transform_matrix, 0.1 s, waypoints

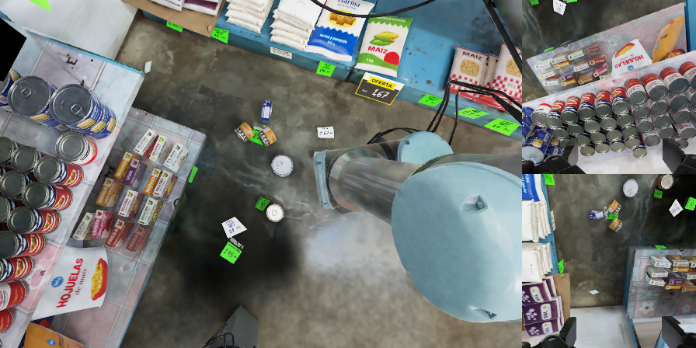R 462 -385 774, 36 24 -90, -36 93 10, 88. L 373 367 918, 47 1 -88, -1 100 0, 88. Camera 153 -4 1340, 11 -13 -99, -77 -64 0
right matrix: -0.860 -0.363 0.359 0.462 -0.291 0.926 0.239 -0.385 -0.419 0.101 -0.902 0.774; gripper: 0.088
left matrix: -0.880 -0.007 0.475 0.373 -0.005 1.000 0.006 0.367 -0.475 0.003 -0.880 0.918; gripper: 0.088

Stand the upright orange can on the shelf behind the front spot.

right matrix: -0.771 -0.577 0.268 0.494 -0.473 0.802 0.365 -0.368 -0.426 0.154 -0.892 0.665
